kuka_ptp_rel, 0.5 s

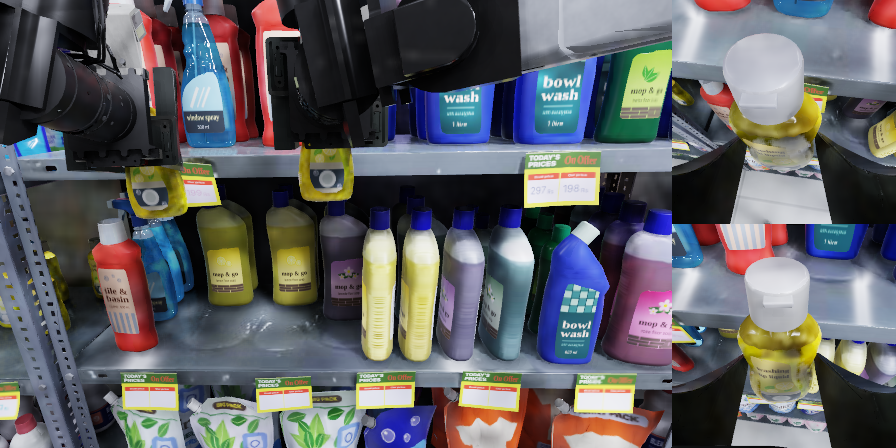R joints 71 94 84 -2 63 12, 284 37 38, 99 13 -10, 13 -99 -1, 63. L joints -38 51 56 -26 -44 -15, 280 252 10, 96 14 -26, 15 -99 0, 64. Camera -143 5 76, 94 5 -33, 4 -100 -2

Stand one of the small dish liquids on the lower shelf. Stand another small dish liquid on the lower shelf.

R: PTP_REL {A1 0.97, A2 5.85, A3 -5.52, A4 10.12, A5 1.32, A6 1.49}
R: GRIP(21.9)
L: PTP_REL {A1 3.81, A2 -4.69, A3 -15.01, A4 11.59, A5 4.57, A6 2.05}
L: GRIP(23.2)
